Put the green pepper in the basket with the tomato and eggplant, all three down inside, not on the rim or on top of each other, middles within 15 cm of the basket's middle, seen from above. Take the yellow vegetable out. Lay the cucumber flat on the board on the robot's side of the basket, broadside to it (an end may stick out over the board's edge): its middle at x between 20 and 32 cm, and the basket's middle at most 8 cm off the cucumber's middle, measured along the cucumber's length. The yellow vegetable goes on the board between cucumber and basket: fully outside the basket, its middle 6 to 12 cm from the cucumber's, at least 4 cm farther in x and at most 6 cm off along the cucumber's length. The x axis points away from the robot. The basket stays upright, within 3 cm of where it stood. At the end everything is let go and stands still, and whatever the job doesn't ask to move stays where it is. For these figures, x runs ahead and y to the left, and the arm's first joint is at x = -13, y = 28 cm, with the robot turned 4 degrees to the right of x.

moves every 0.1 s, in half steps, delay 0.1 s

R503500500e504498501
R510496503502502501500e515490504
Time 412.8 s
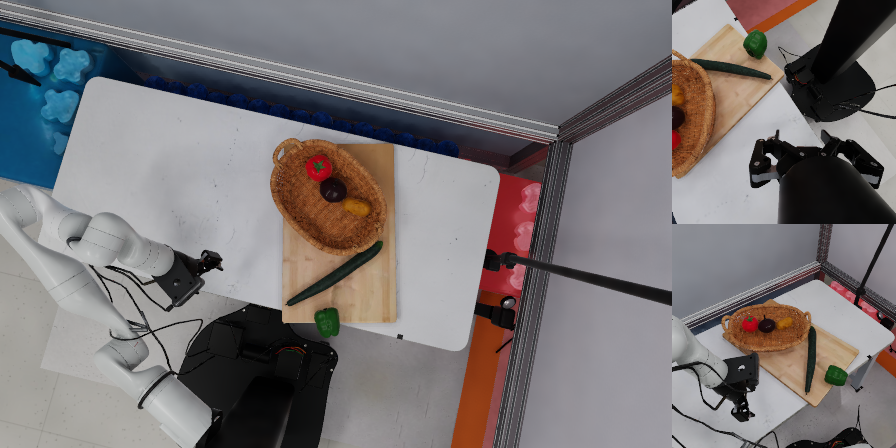C583 R416795245526594476427503432089e322735289

R522494505503504503500e532478509
R535492506505506504500e549466513
R547490506506506505500e565458513
R557490506506508508500e582452514
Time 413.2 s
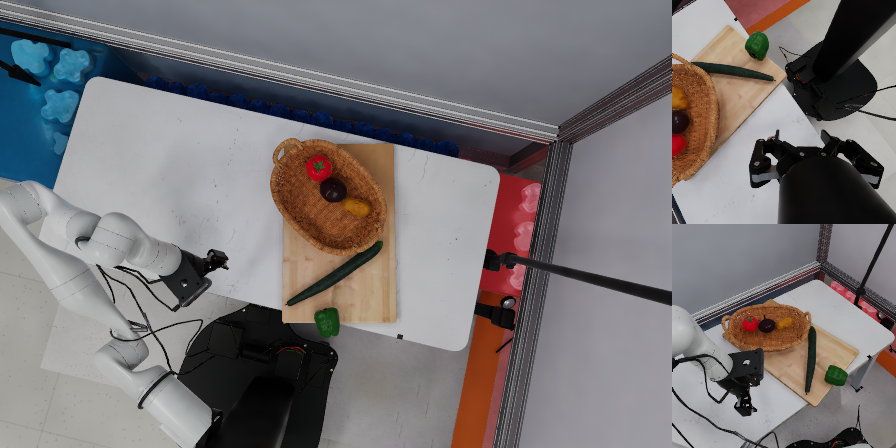C583 R420794246524594478425503434089e327732290

R567492504506512508500e596448513
R578494498506512508500e609448511
R586498491509512508500e623448507
R593502486511516509500e636450500
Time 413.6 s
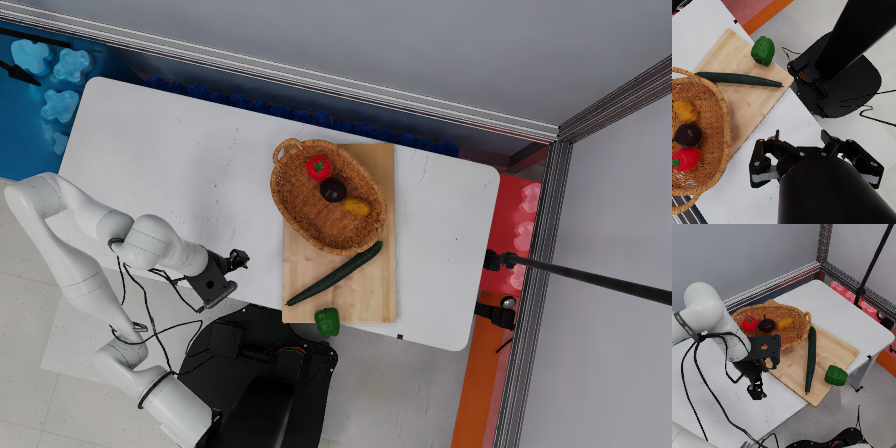C583 R435791247518597481420503440089e348721292

R599508479509518511500e645454492
R604514470509516511500e650460483
R606522461511518509500e652468474
R605526453509520508500e652476466
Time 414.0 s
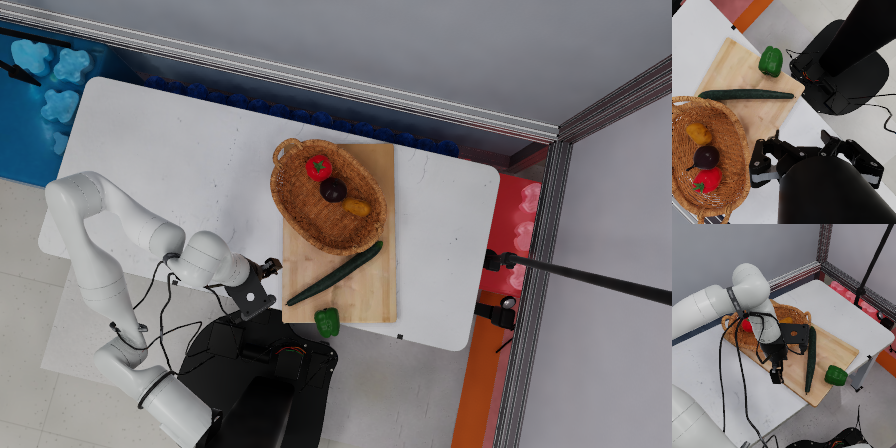C583 R452792244512598486415503447089e372713291

R602532444509518508500e651484457
R598538439509518508500e647492449
R592542431509520508500e641498444
R583544429508518506500e632504439
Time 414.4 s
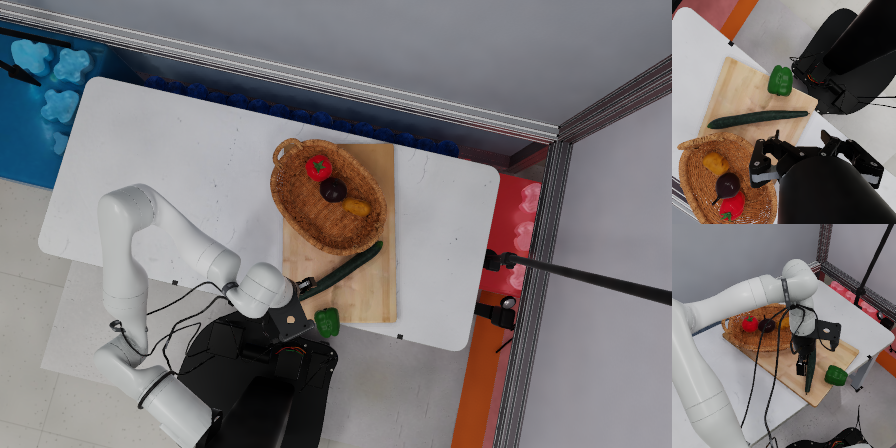C583 R473797235506599492409502458089e400709283

R576544428508516506500e618510437
R566544430506516505500e607512438
R557542433506516505500e591514441
R545536441505512504500e575514448
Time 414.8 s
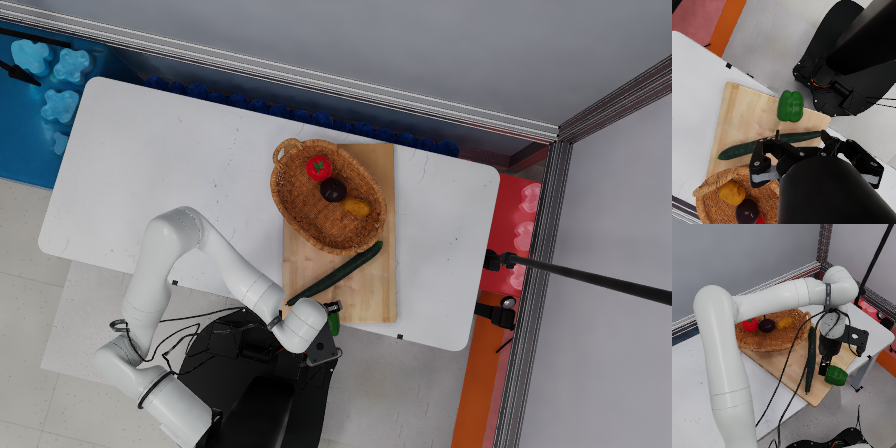C583 R490806220502600497404501470089e425710270

R534530450503510503500e559514455
R524524462503508503500e541512467
R514516478e525508479
R506508490e511504491
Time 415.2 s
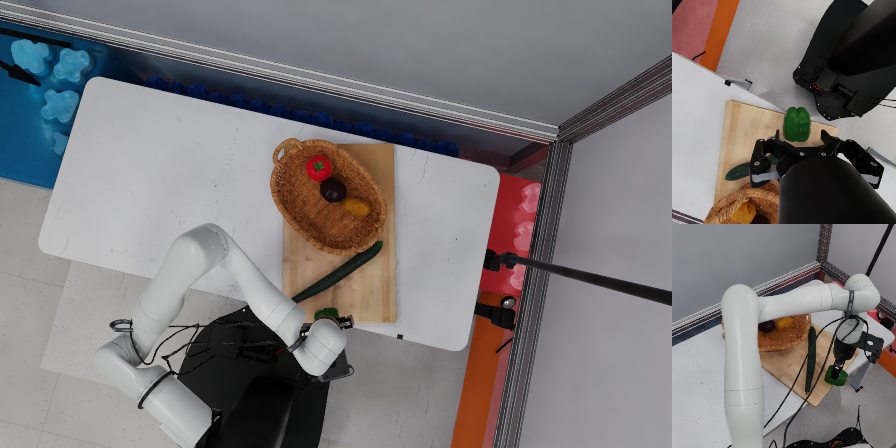C583 R496811212500600499403500476089e435712263

hold
hold
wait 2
R499512502
R497524503
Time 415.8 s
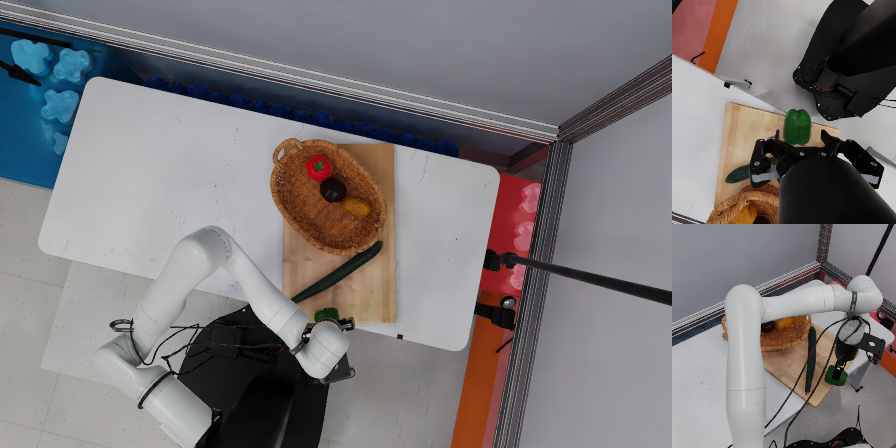C583 R497812211500600500403500477089e437713262

R497530503
R497522503
R499522502
R500526500e500504503
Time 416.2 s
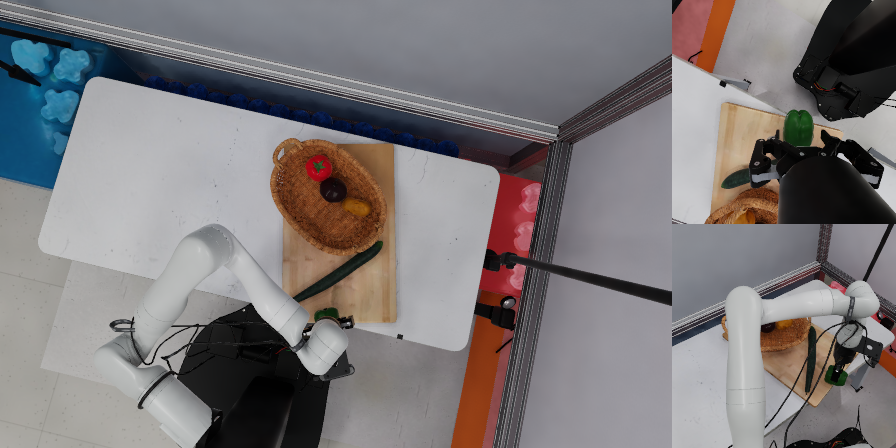C583 R497817212500600500403500477089e438715263

R498530499e500506503
R497526500
R498524499
R498522499
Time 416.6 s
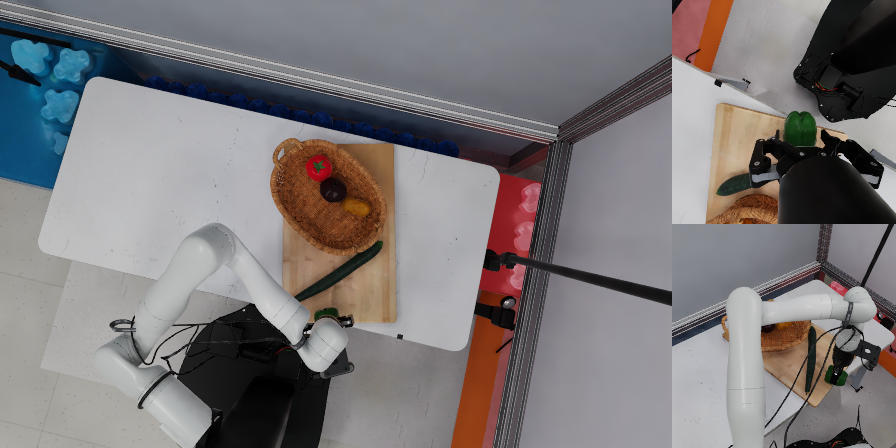C583 R497822212500600500403500477089e438717263

R498520499
R498514499
R498506499500500500460
R500502500500500500460
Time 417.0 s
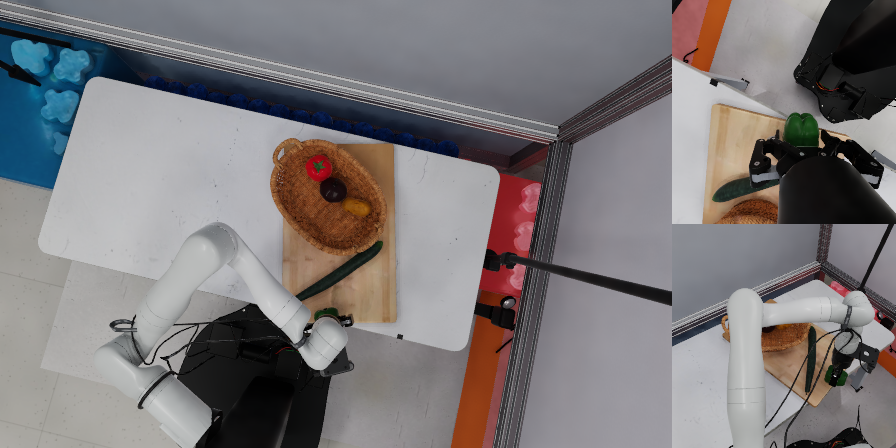C583 R497825212500600500403499477084e439718264

R500500500500500500460
R500502500500500500460
R500502500500500500460
R500502500500500500460
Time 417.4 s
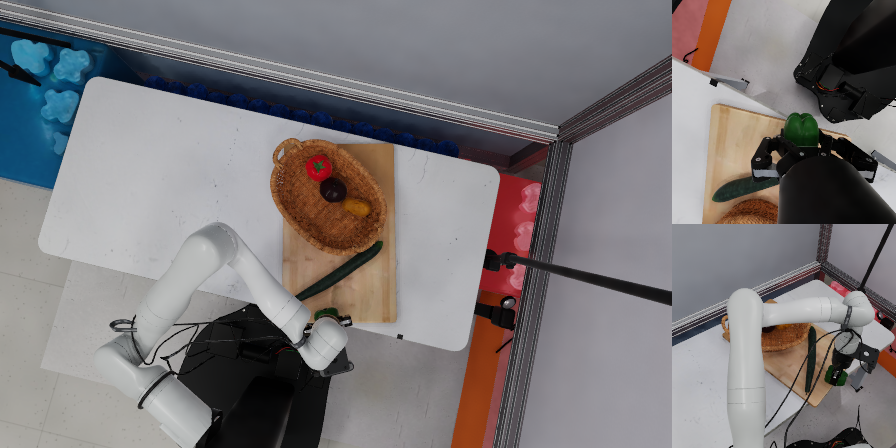C583 R497825212500600500403499477071e439718264

R500490500
R500478500
R500468500
R501466498
R501468498
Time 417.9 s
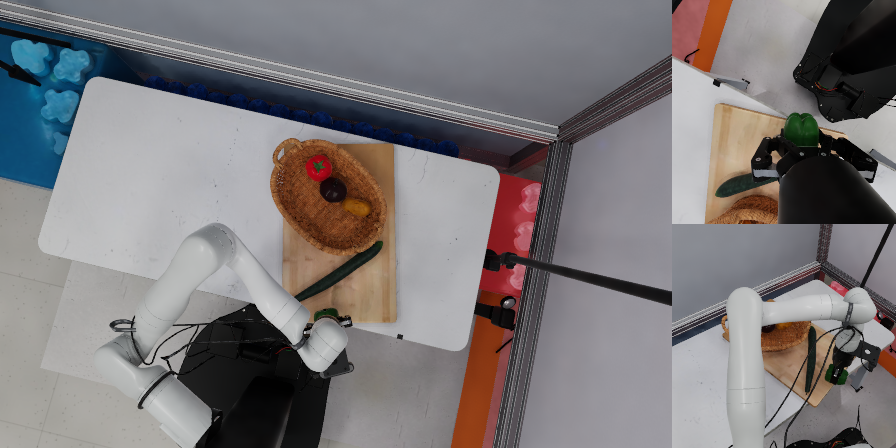C583 R496822212499600500403499477071e438717263

R502480501
R502492501
hold
hold
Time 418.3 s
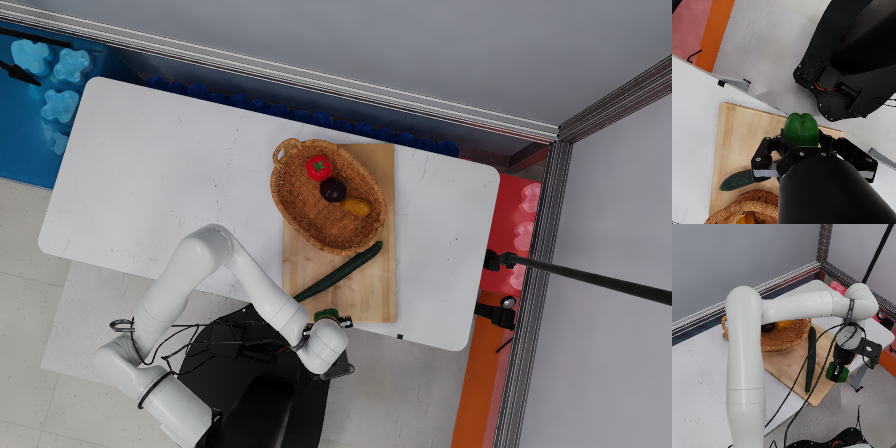C583 R497818212500600500403500477071e437715263

hold
R503492515500492500490e492496506
R509474560503472500490e477488515
R512452620506444500490e456478528
R506430670506422500490e435470537
R493412698504410498490e420466542
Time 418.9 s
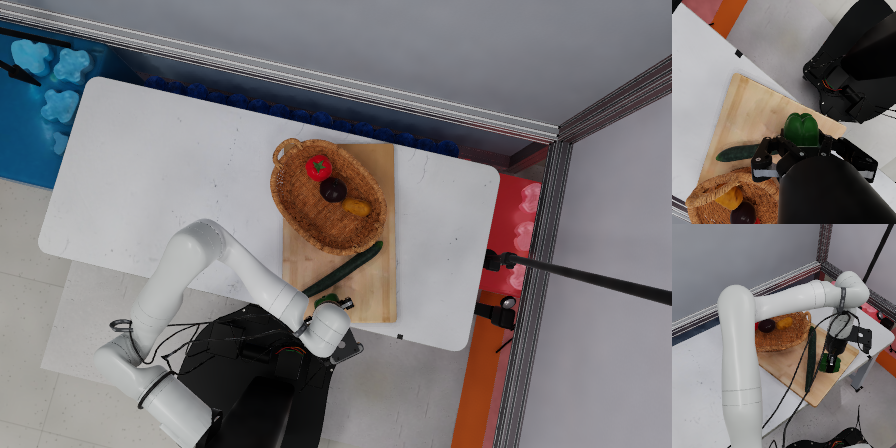C583 R498812227499600502413500451071e432712266

R475402704500406497490e413464542
R456402693498408496490e411468537
R446412666498418496490e419474531
R448430626498436496490e435480524
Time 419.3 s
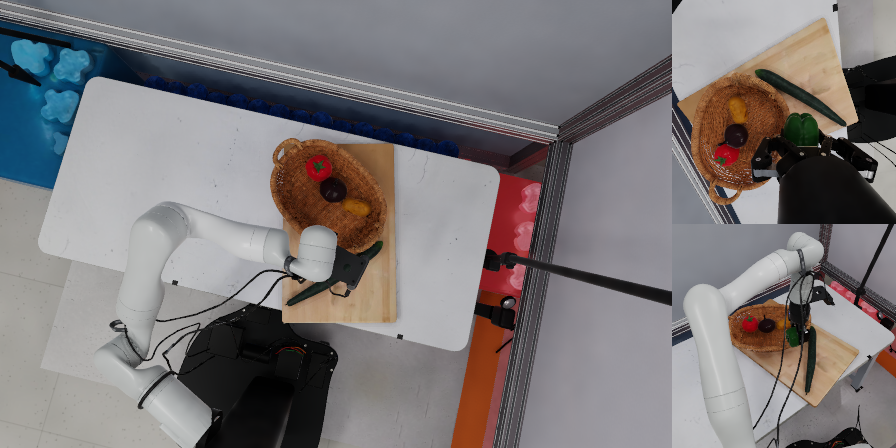C583 R492794265499600501460501408071e417706273

R465456575497460497490e458488512
R484480531498484499490e482494506
R496496507
hold
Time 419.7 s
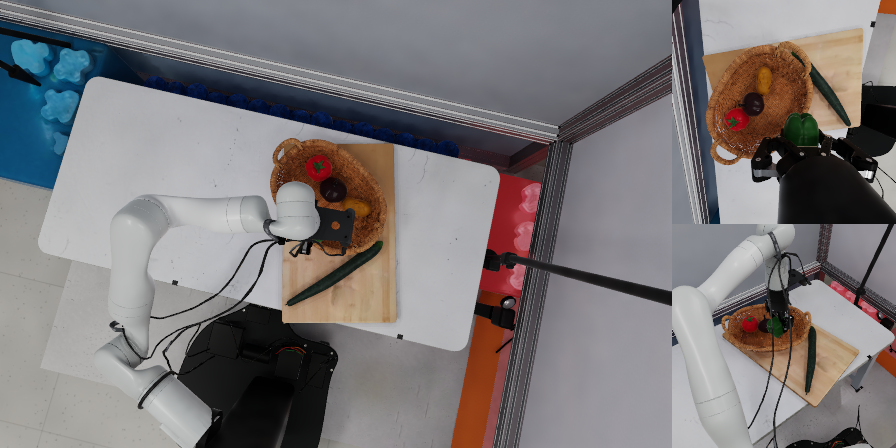C583 R486786278500600500484500401071e409705277

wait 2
R496536541498486499490e490522521
R477620630498452499490e467570564
R440700698499428502490e446612596
R445646631497454503490e457582566
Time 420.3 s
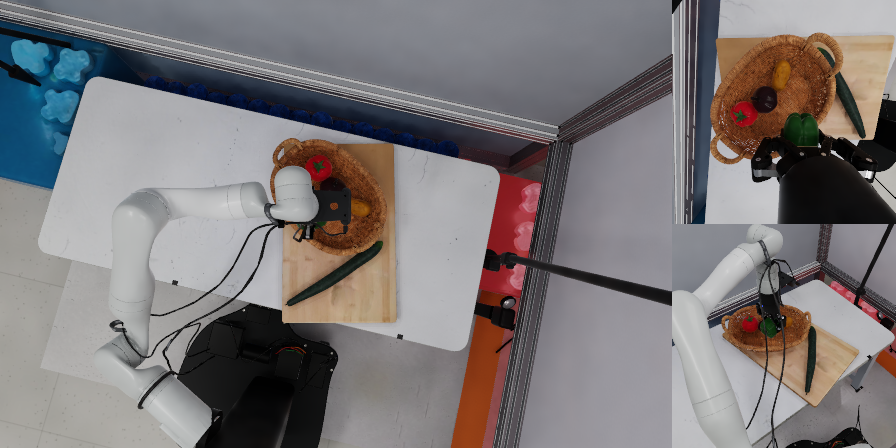C583 R486794289502600501498501400071e407709280

R451600577497474503490e468556541
R483542533500488500490e484522516
R486526517499494502490
hold
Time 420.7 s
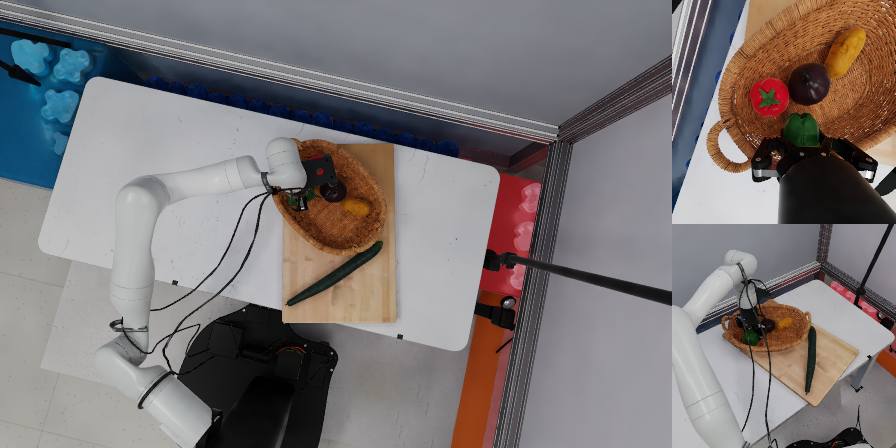C583 R477818310500600500523500403071e400722291

hold
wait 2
R500512500
R500524500
R500526500
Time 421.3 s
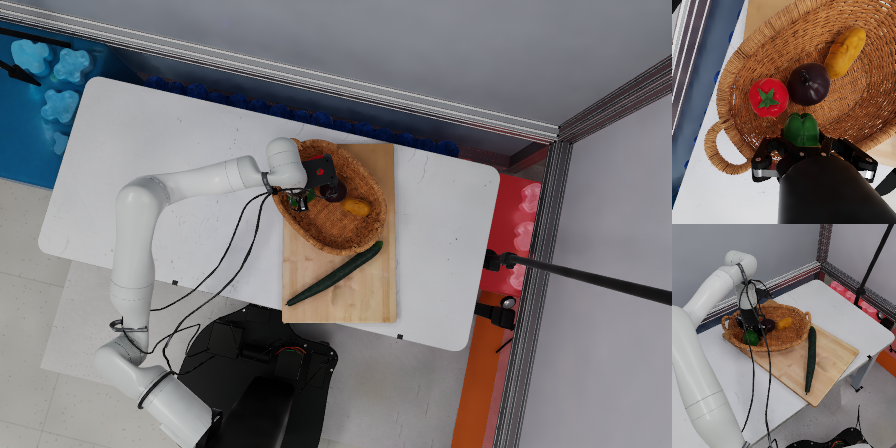C583 R477819310501600500523500403071e400722291

R496522502
R496516502
R497510500500500500519
R499504502500500500519
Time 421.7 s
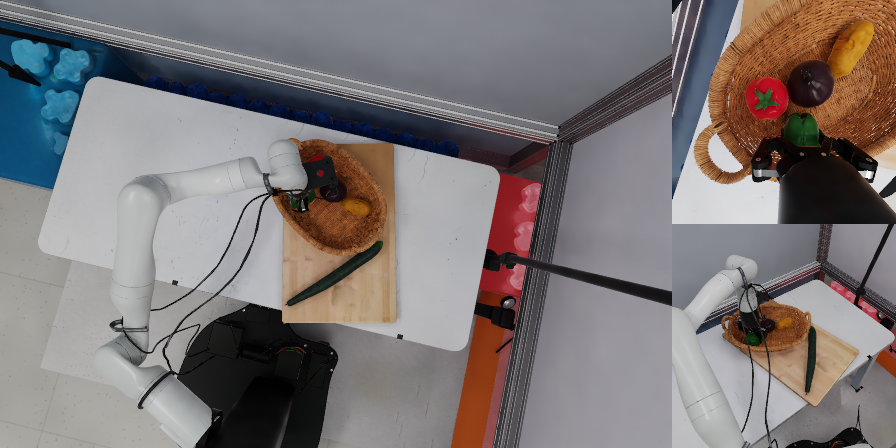C583 R477823310501600500523500403071e400724292

R499504502500500500517
hold
hold
hold
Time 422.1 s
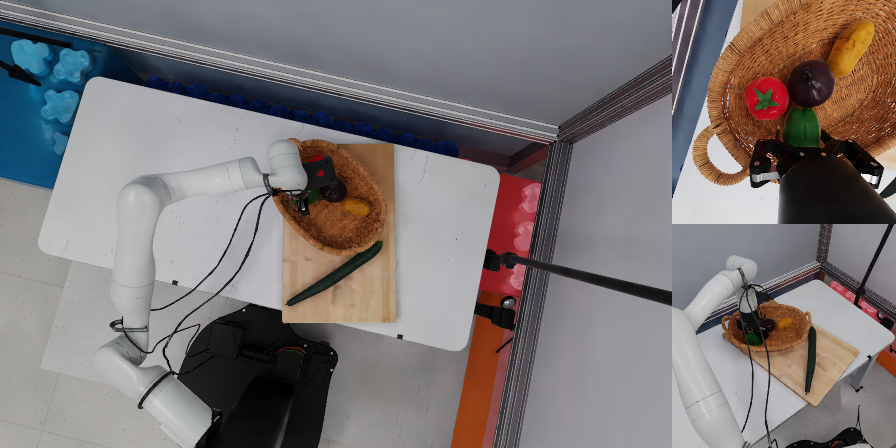C583 R477823310501600500523499403089e400724292

hold
R499490502
R499476502
R500468500
R504466498
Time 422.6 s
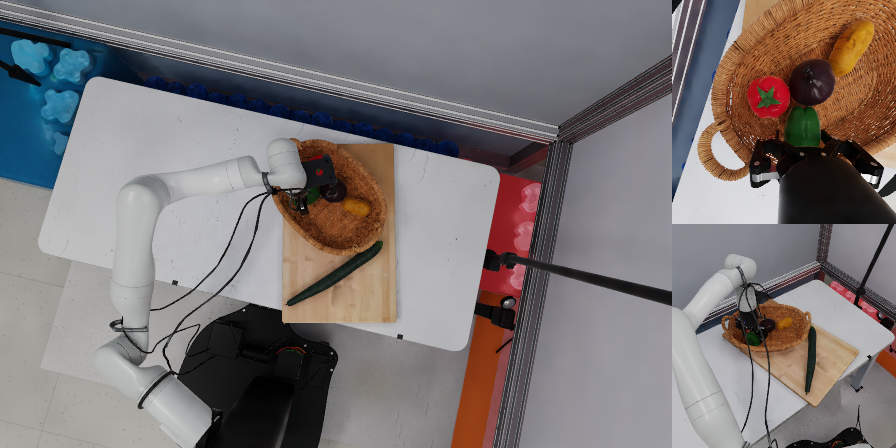C583 R476821310500600500523500403089e400723291

R504470498
R503470500
R501470498
R503468500
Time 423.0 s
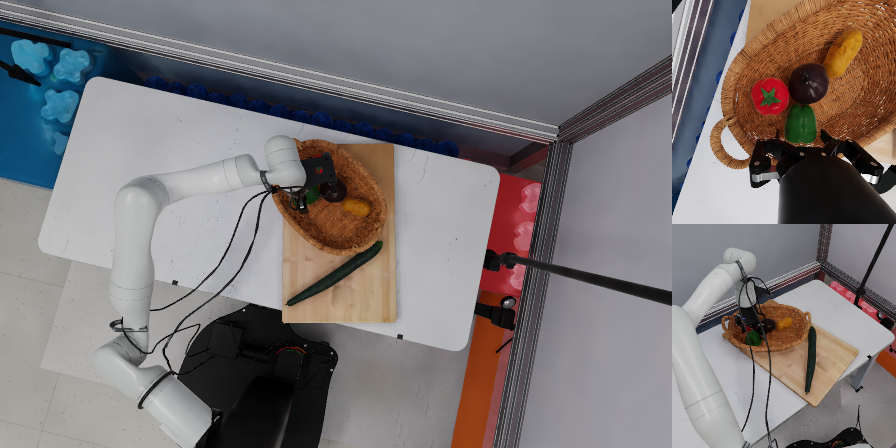C583 R477816310500600500523500403089e400721290

R503466500
R503470500
R503482497
R503494497
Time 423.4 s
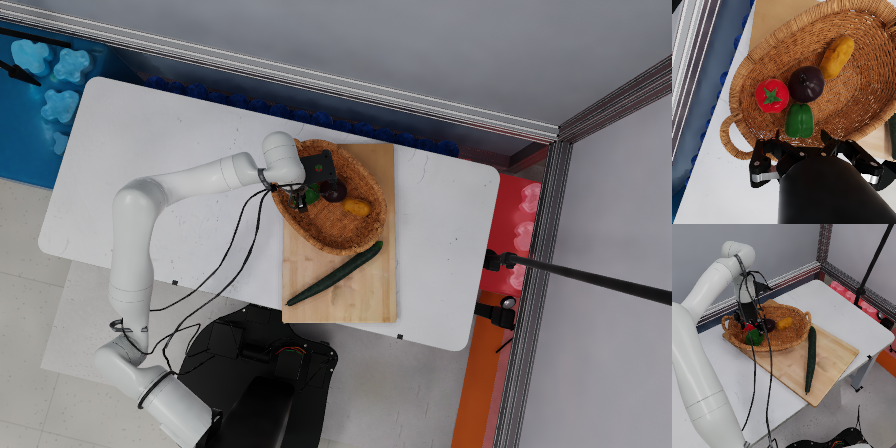C583 R477811310500600500523500403089e401719289

hold
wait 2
R510494488e505494494
R533488460501500498500e515478482
R560480420502502494500e531456463
